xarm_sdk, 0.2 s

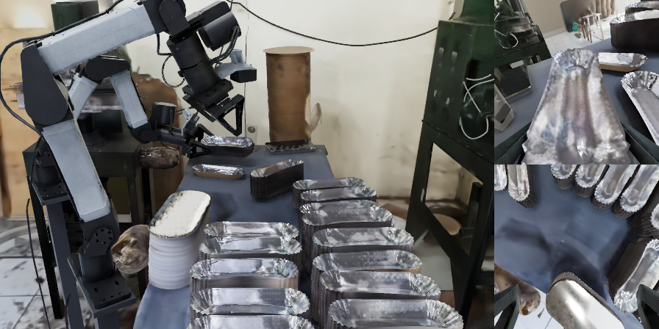R 273 -307 295, 45 2 -89, -2 -100 -3, 98. L 486 144 67, 71 -68 -16, -70 -67 -25, 64. Camera -151 -1054 554, 50 78 -38, 84 -54 0
right.set_servo_cartesian([273.2, -307.4, 295.0, -177.9, -26.5, -2.2])
right.set_gripper_position(850)
left.set_servo_cartesian([486.1, 143.9, 67.0, -122.8, -72.5, -102.3])
left.set_gripper_position(551)

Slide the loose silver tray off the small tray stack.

right.set_servo_cartesian([273.2, -307.3, 295.0, -177.9, -26.5, -2.2])
left.set_servo_cartesian([483.6, 143.3, 34.2, -183.9, -78.4, -44.3])
left.set_gripper_position(492)
